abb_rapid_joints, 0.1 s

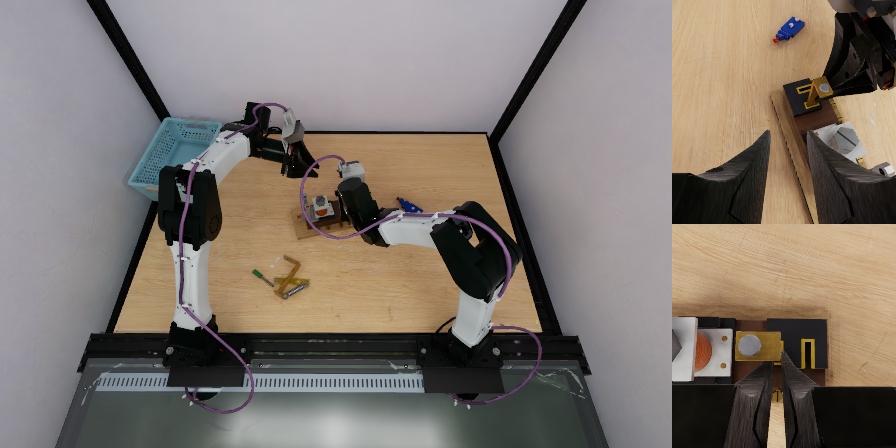R joints 41 109 57 17 22 13, 401 -36 79, 83 22 -51, 26 -97 1, 5. L joints -12 130 109 -40 74 58, 454 53 167, -6 -97 -25, -100 6 3, 29. Camera -119 -3 849, 50 0 -86, 0 -100 0
T_ROB_R: MoveAbsJ [40.8,108.6,57.3,17.3,22.0,13.2], vmax, fine, tool0;
T_ROB_R: g_MoveTo 4.9;
T_ROB_L: MoveAbsJ [-11.8,130.3,108.7,-39.9,74.1,58.4], vmax, fine, tool0;
T_ROB_L: g_MoveTo 29.3;

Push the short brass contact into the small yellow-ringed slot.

T_ROB_R: MoveAbsJ [40.9,108.3,57.2,17.1,22.1,13.2], vmax, fine, tool0;
T_ROB_R: g_MoveTo 19.7;
T_ROB_L: g_MoveTo 30.4;
